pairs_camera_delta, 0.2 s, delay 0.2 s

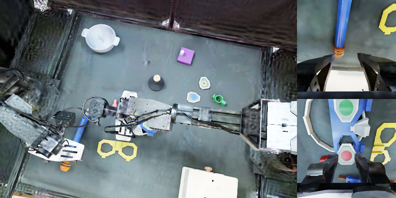R -82 72 664, -24 22 94, -14 96 -26, 33. L -267 198 627, -3 49 87, 99 12 -3, 43. Camera 727, 1 -27 -96

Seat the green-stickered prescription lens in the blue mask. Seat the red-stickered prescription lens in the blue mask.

R: position x=+2 y=+4 z=+14 rotation rx=-0.3 ry=+1.5 rz=-0.4 grip=-33 | L: position x=+0 y=+0 z=+0 grip=-1
